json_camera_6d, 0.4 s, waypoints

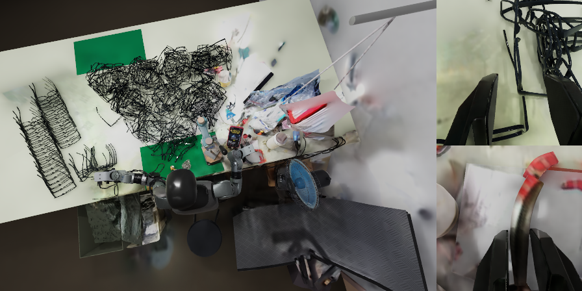R 195 38 1105, 65 -12 75, 34 93 -15, 16. L -682 182 1031, -87 10 48, -6 -99 11, 35. Camera 1133, 0 -16 -99
{"right": {"position": [0.195, 0.038, 1.105], "rotation": [0.678, -0.354, -0.644, 0.342, 0.928, -0.150], "gripper": 0.016}, "left": {"position": [-0.682, 0.182, 1.031], "rotation": [-0.484, -0.073, -0.872, -0.055, -0.992, 0.114], "gripper": 0.035}}

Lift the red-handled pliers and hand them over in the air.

{"right": {"position": [0.195, 0.036, 1.104], "rotation": [0.673, -0.353, -0.650, 0.353, 0.926, -0.138], "gripper": 0.000}, "left": {"position": [-0.682, 0.182, 1.030], "rotation": [-0.483, -0.073, -0.873, -0.056, -0.992, 0.114], "gripper": 0.035}}
